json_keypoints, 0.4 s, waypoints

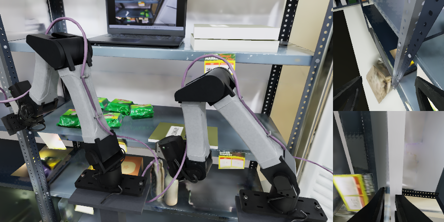R 251 45 30, 99 0 -14, 14 0 99, 12. L 178 669 91, 35 76 -54, 91 -42 0, 70. Camera -458 0 498, 90 14 -42, 16 -99 2
{"right": {"points": [131.8, 44.9, 47.4, 248.3, 44.8, 14.6, 252.8, 44.7, 45.8]}, "left": {"points": [135.9, 577.8, 156.1, 219.0, 650.4, 91.1, 137.9, 688.3, 91.5]}}

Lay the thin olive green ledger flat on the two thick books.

{"right": {"points": [132.2, 46.5, 50.6, 249.6, 47.9, 23.7, 252.4, 48.0, 43.5]}, "left": {"points": [136.0, 577.9, 156.4, 219.0, 650.5, 91.3, 137.9, 688.5, 91.7]}}
